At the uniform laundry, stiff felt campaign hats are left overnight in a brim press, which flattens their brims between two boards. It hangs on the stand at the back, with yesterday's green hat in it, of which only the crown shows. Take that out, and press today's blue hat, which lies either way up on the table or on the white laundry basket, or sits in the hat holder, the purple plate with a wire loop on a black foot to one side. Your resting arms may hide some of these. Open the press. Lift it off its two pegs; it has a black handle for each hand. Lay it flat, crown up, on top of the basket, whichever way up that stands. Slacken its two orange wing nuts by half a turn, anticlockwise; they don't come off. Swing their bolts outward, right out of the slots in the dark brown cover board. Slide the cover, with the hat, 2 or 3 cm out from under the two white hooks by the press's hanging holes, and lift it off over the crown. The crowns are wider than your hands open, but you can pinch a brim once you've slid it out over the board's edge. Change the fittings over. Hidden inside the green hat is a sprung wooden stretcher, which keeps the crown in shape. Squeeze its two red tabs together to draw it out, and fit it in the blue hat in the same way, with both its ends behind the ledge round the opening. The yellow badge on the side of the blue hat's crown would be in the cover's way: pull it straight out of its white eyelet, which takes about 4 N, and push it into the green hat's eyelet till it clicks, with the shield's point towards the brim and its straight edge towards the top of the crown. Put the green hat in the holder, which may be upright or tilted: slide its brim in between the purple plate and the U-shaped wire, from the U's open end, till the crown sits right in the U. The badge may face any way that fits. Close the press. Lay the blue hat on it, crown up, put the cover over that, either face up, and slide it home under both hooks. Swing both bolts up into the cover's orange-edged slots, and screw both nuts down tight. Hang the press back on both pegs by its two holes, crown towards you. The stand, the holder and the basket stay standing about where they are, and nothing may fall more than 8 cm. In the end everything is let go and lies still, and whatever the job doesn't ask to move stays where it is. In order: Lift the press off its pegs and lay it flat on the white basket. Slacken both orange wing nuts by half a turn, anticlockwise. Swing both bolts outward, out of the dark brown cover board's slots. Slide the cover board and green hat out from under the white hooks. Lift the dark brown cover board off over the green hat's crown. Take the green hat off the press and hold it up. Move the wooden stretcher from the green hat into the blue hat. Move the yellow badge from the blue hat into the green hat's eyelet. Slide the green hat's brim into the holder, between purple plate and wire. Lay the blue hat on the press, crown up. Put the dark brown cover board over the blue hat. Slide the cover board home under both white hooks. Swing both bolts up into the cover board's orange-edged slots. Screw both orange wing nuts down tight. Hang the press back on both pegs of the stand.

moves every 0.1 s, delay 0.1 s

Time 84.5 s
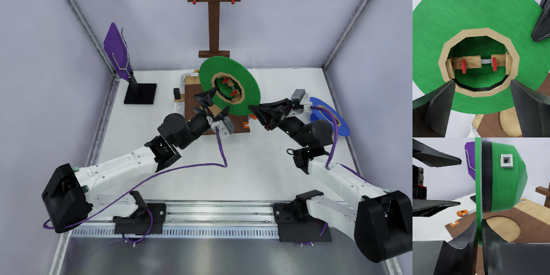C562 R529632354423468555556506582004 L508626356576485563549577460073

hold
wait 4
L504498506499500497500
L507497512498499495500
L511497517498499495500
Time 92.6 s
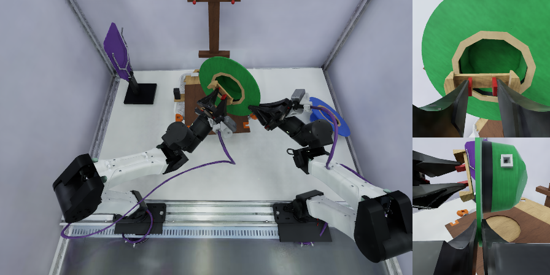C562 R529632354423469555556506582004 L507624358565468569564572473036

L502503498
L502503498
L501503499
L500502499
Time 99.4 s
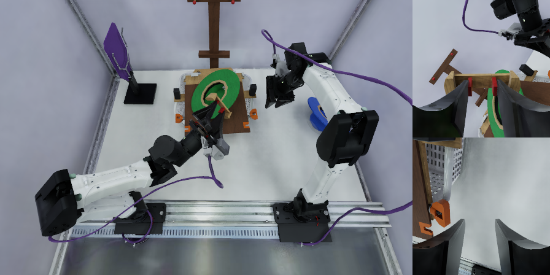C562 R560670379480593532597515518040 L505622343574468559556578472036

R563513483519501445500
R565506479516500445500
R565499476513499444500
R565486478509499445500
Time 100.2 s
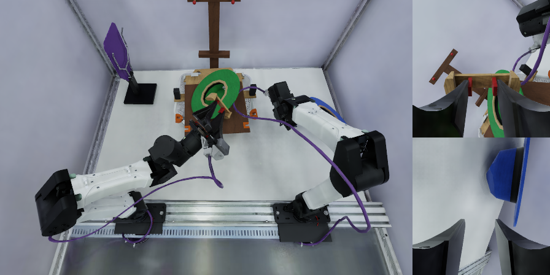C562 R589676366555569547566429526040 L505622343574468559556578472036

R533479491498505477500
R524487491498505484500
R519492490499505489500
R515496490499505491500
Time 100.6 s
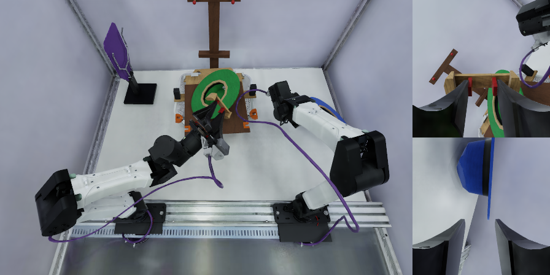C562 R594671367566558547553419526040 L505622343574468559556578472036

R512498490499504493500
R511498490499504494500
R511499490499504494500
R510499490499504495500
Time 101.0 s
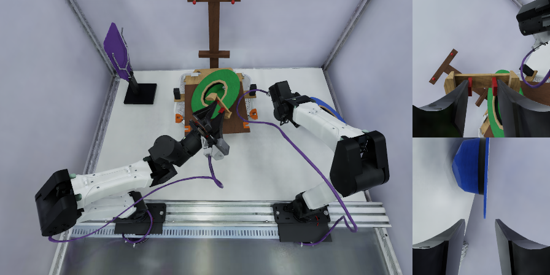C562 R596670366569556546551418525040 L505622343574468559556578472036

R508499492499503496500
R504498496
R501498497
hold
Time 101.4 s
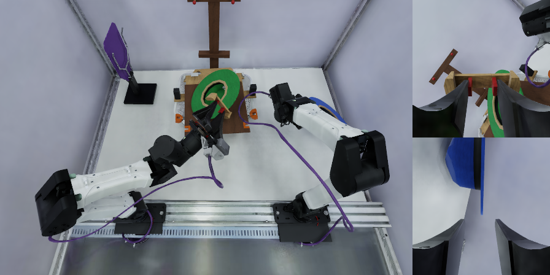C562 R598670365572554544548416525040 L505622343574468559556578472036

hold
hold
hold
hold
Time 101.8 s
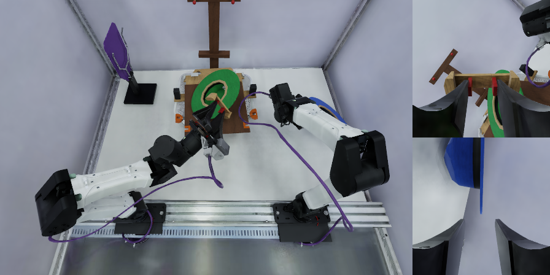C562 R598670364573553543547415526040 L505622343574468559556578472036

hold
hold
hold
hold
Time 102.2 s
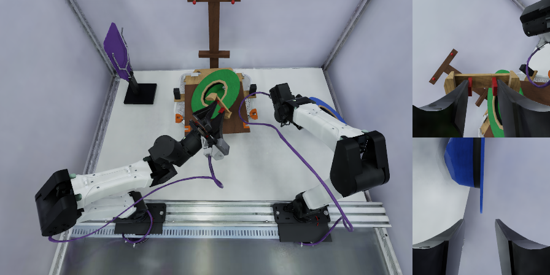C562 R598670364573554543547416525040 L505622343574468559556578472036

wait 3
R505504507501499501500
R510507512503499502500
R515511514503499502500
R517512515503499502500
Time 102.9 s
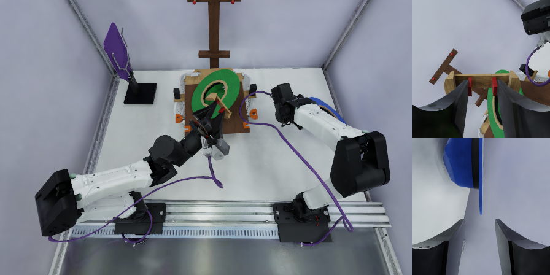C562 R600671364573553543548415524040 L505622343574468559556578472036

R515512516502498502500
R512511517502498502500
R511512517501497501500
R510514516500497501500
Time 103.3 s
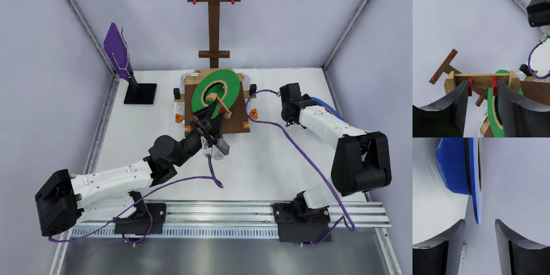C562 R606672366573553543550415520040 L505622343574468559556578472036

R509518515498497501500
R509519516498497501500
R509519514497497501500
R509519512497498500500
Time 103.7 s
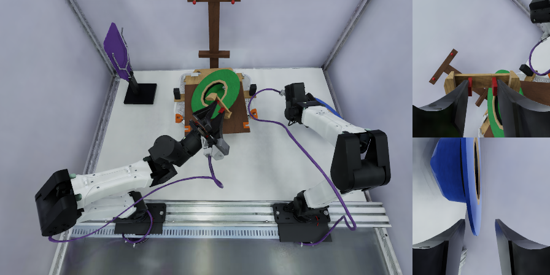C562 R609675369573553543550416519040 L505622343574468559556578472036

R506515510498498500500
R502513509498497500500
R500511507498497501500
R499510507498497501500
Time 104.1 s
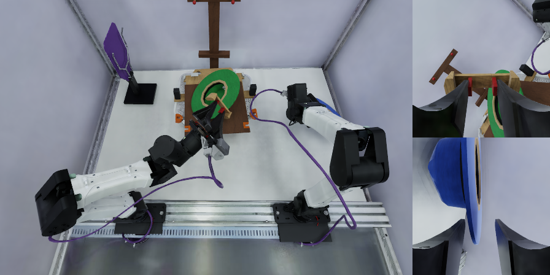C562 R611677370573553543550415520040 L505622343574468559556578472036

R499509506498498501500
R500509506
R500508505
R500506504
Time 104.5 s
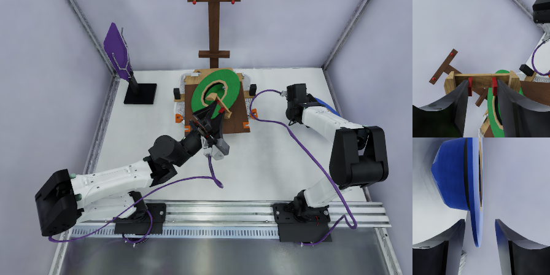C562 R611678370572554543550416521040 L505622343574468559556578472036

R500502503
hold
hold
hold
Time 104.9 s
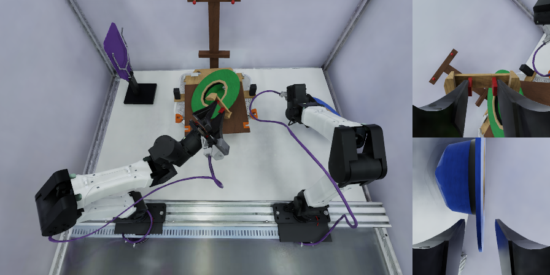C562 R611679371572555543550416522040 L505622343574468559556578472036

R500499500500500500460
R500499500500500500460
R500499500500500500474
hold
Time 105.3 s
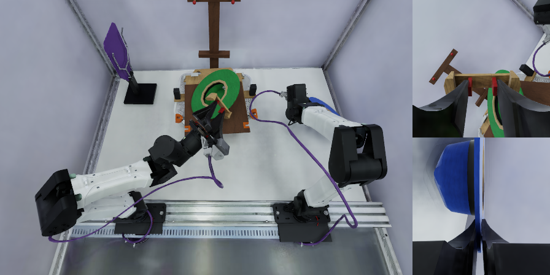C562 R611679371572554543550416523004 L505622343574468559556578472036

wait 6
R500487496496499499497
R501473492493499498497
R493458488484491491497 L502502500499501500490
R485446485477483485497 L504504499498502500490
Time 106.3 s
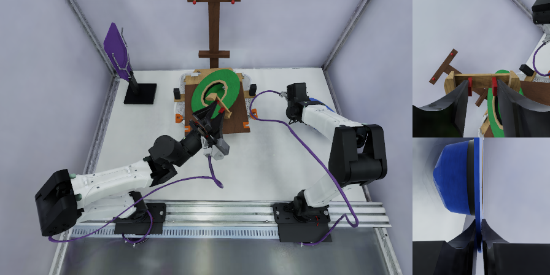C562 R611678370572556541549417527004 L505622343574468559556578472036

R469435476479473478497 L512517493488510500490
R454429469482466474497 L520529487478518500490
R447429460488463473497 L531540487466525505490
R448436452492463472497 L538545488457530509490
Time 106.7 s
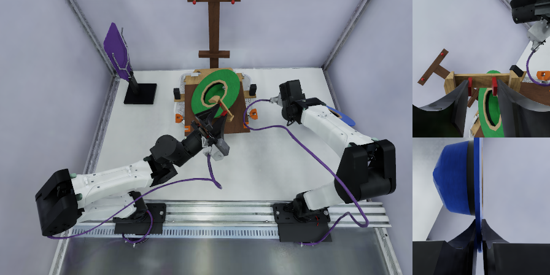C562 R599662366566555552527419551004 L508626342579473556554575461036

R450445449494462471497 L541534497454530513490
R451450450496461470497 L542531504453528517490
R451453454498460469497 L542529508452528520490
R453454457500460468497 L541527508452528521490
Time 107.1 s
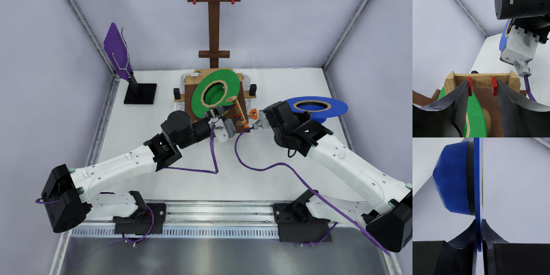C562 R578646352544545578486418555004 L520628345591496541535558426036

R455458464500461467497 L538523509450529520490
R457462469501463465497 L535519508448529518490
R464468479501471467497 L532515508446527514490
R470471486503477470497 L529513507445525512490
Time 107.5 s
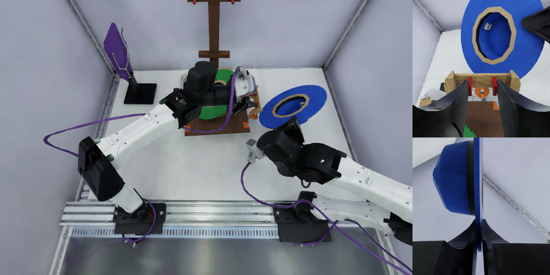C562 R560636341513539591443428539004 L535626357597519515510528404036

R481474492504485477497 L521509499449518509490
R487479495505490481497 L514505492454512507490
R494483498505496488497 L505502485465507505490
R499484499505499493497 L502494486475505503490
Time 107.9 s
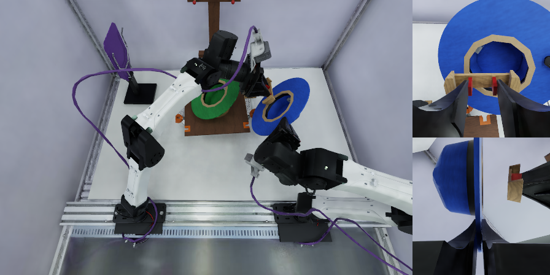C562 R552633338502538592423441526004 L545626364597525493495490401036

R503485500505502496497 L498496489484504502490
R504484500506502498497 L497500491488503502490
R504485500506502498497 L495507492490503503490
R504486500506502498497 L495509493492502503490
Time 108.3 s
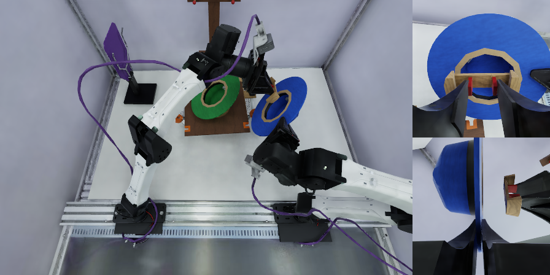C562 R551632338502538592421444525004 L547623363597523488493479403036

R504487500505502499497 L495508494493502503490
R503489500504502500497 L495508495494502503490
R502492500503501501497 L496508496495502503490
R501497500 L497507497496501502490
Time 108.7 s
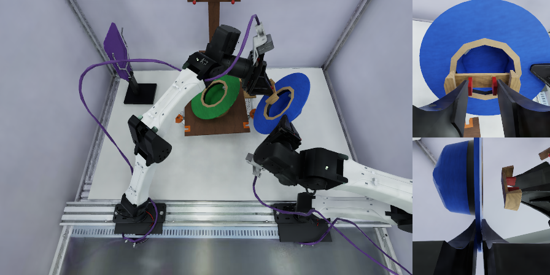C562 R552629338504534594420445524004 L546624362596524486493475404036

L499505498
L500503499
R500502500
R499503500 L500498500
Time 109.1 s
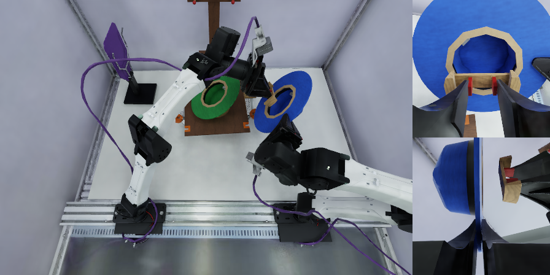C562 R552628338504533594421444523004 L545626361596525485493471405036

R499503500 L500498500
R499504500 L500498500
R499504500 L500497500
R499504500 L500495500
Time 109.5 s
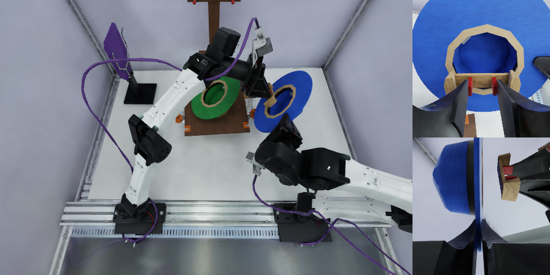C562 R552628338504533594421443523004 L545626361595526485493470405036

R499504500 L500494500
R499504500 L500494500
R500503500 L500494500
R500503500 L499495500
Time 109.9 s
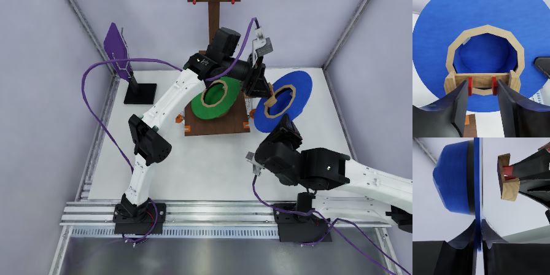C562 R552628338504533594421444523004 L546626361596525485493471405036

R500502500 L499496500
L499496500
L499496499
L499496499
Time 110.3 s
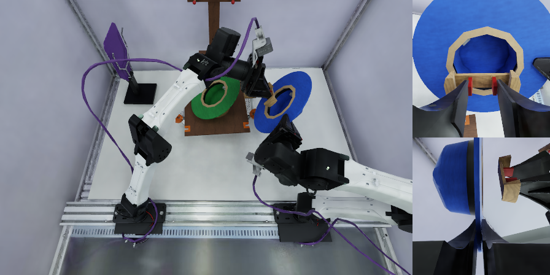C562 R552629338504533594420444523004 L546626361596525485492471405036

L499496499
L503496499502500498490
L508495498504500496490
L510498496504500495490
L512502493503500496490
L512504492502500497490
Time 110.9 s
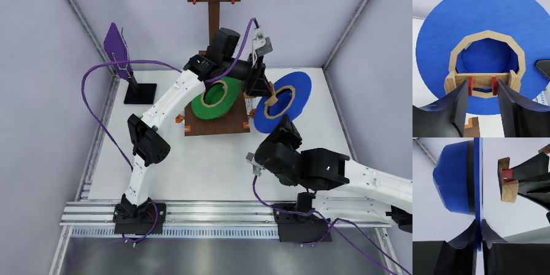C562 R552629338504533594421444523004 L546626362596523486492473404036

L515505491
L514506492
L513507493500499500490
L509505496
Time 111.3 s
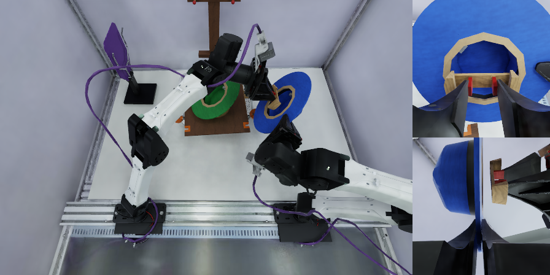C562 R552629338504533594421444523004 L549628360596521484490475404036

L506502497
L505503498
L504504498
L504504498
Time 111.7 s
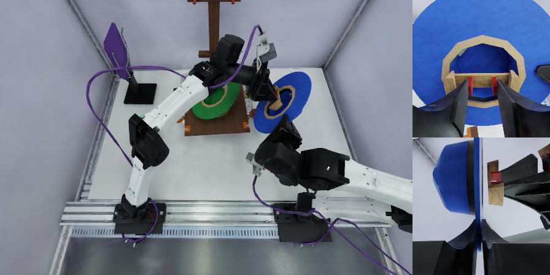C562 R552629338504533594421444523004 L550628359597520484490475404036

L504504498
L503503498
L502502498
hold
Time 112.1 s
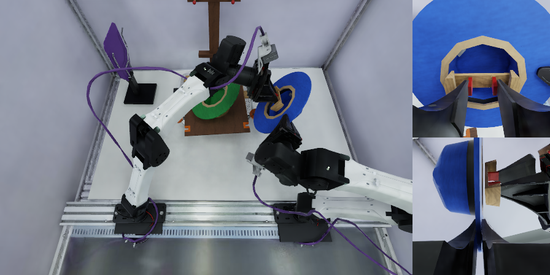C562 R552629338504533594421444523004 L551629359597521485491475404036

hold
hold
L499498500
hold
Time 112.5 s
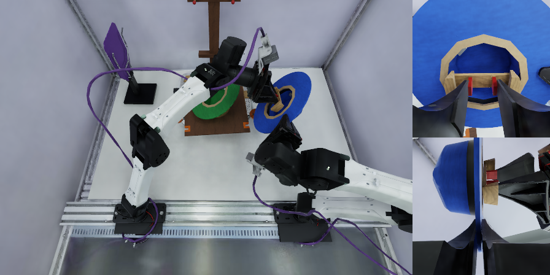C562 R552629338504533594421444523004 L551630359597522486492474404036

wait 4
L501500500
hold
L502501499
L502502498500500499490
L503503498
L504504497
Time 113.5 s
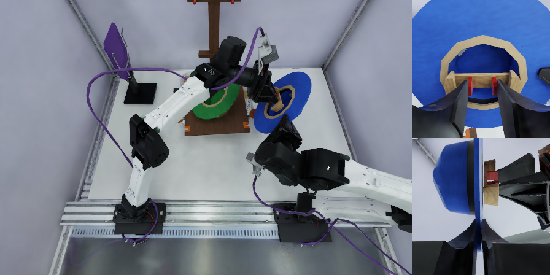C562 R552629338504533594421444523004 L551630359597521486492474404036

L506502497
L507503497500499499490
L508505497
L509507497
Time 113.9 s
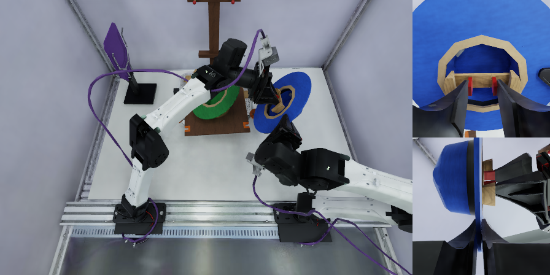C562 R552629338504533594421444523004 L552630358597521485491474404036

L510506498
L510506499
L510507499
L510510499499500501490
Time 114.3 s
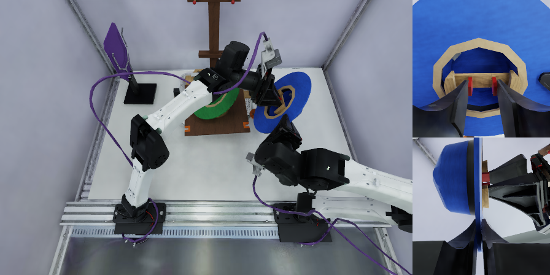C562 R552629338504533594421444523004 L554631357597520486491475404036

L508511500
L506511501
L506511501
L506511501
L506511501
L506511501
L506511501
L506511501
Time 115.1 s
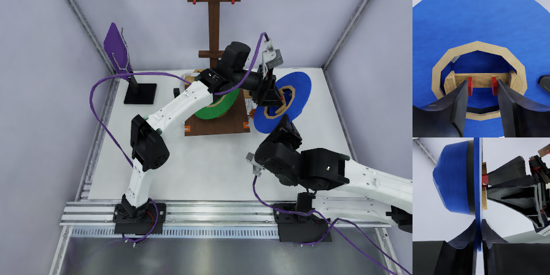C562 R552629338504533594421444523004 L555631356597520486491475404036

L505509501
L502504502
L499498503
L498495503
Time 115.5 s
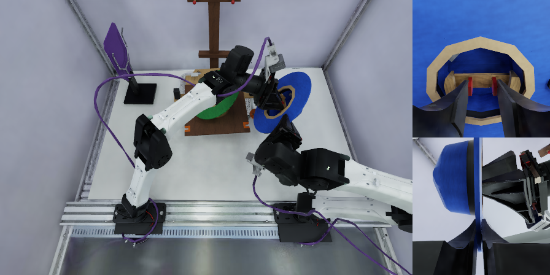C562 R552629338504533594421444523004 L557635356596521485491473404036

L498495503
L498497503
L498498502
hold
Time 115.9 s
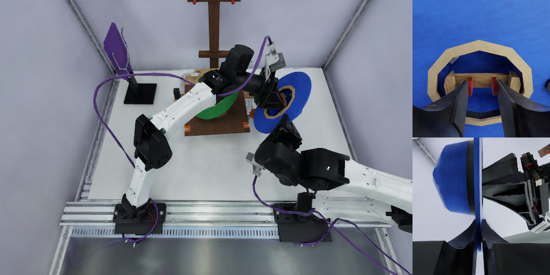C562 R552629338504533594421444523004 L557634356597521485491473404036

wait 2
L500500500500500500514
L500500500500500500513
L500500499500500500513
L500499499
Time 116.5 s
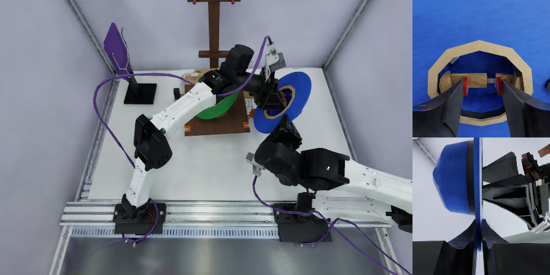C562 R552629338504533594420444523004 L557634356597521485491474404049

L499499499
hold
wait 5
L499500499500500500513
L499501498500500500513
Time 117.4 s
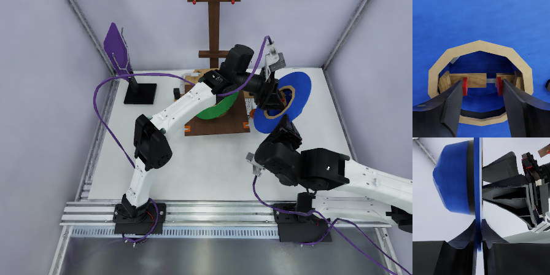C562 R552629338504533594420444523004 L557634356597521486491474404052

L493497498499501500510
L486493499499502501500
L476483501
L467475502
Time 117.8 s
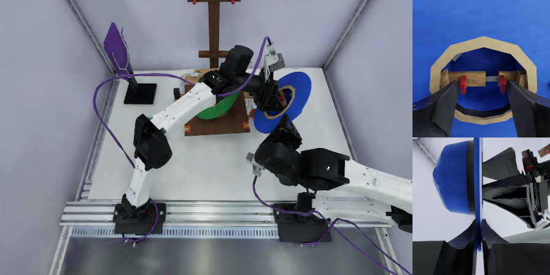C562 R552629338504533594420444523004 L556635357597522486492472404063

L466470505501501498500
L471467504503501497500
L482474499503502497500
L491484495503503498500
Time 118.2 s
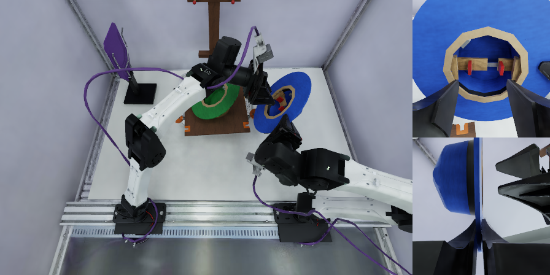C562 R552629338504533594420444523004 L548629360597521488494472404063

L495491495502503499500
L496493496501503500500
L496493496502503499500
L496493496502503499500
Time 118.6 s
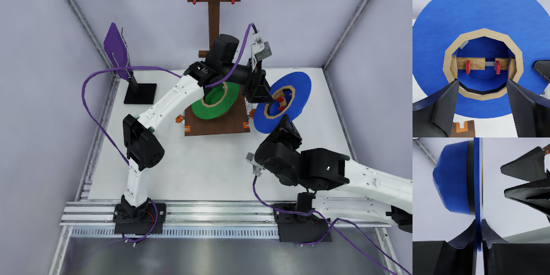C562 R552629338504533594420444523004 L547627360597521487493472404063

L497496498
L498496499
L498496500
L499497500
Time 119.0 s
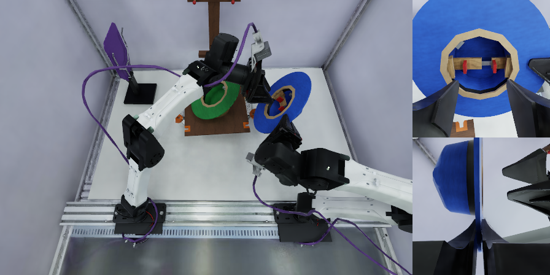C562 R552629338504533594420444523004 L546626359597520485491473404063

hold
hold
hold
R511512496496507511497 L492508495489498507482
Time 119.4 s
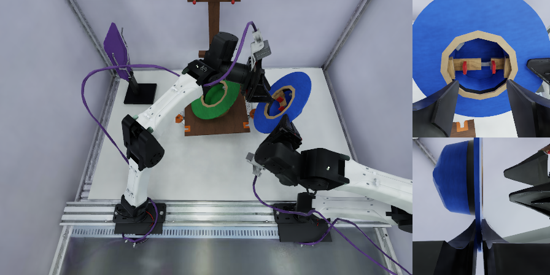C562 R552629338504533594420444523004 L546625359597520485490474404063

R521523492492513523497 L484515490479496513482
R531535487487521533497 L463514481471492520487
R536541484483526539497 L446510474466487524500
R534541481478530541497 L431500470468484523500
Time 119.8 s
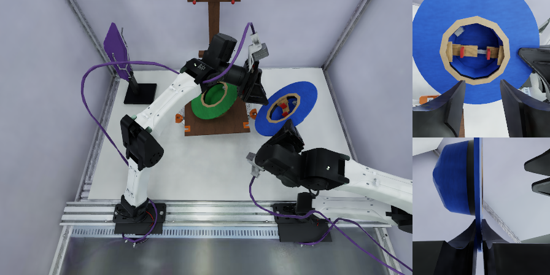C562 R556633337506538592430436531004 L543628357595526484494463407046

R530538477474531541497 L424495467472481522500
R517532473471531541497 L427500467472481522500
R507530470468529539497 L433508468471481522500
R494525469466527539497 L450519473469484522500
